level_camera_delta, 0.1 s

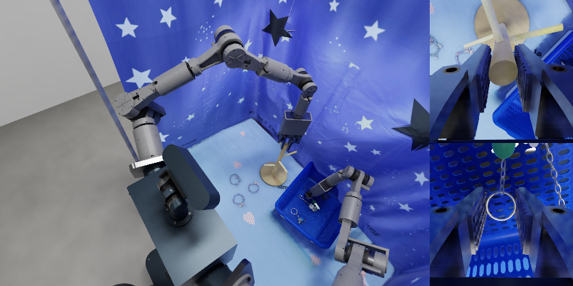R 463 1089 466, -8 98 15, -86 1 -51, 23. L 308 849 588, 0 100 0, 100 0 -7, 19. Camera 1117, 0 82 58, 100 0 0

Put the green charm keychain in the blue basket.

R499503500500500501495 L498502501500500501494
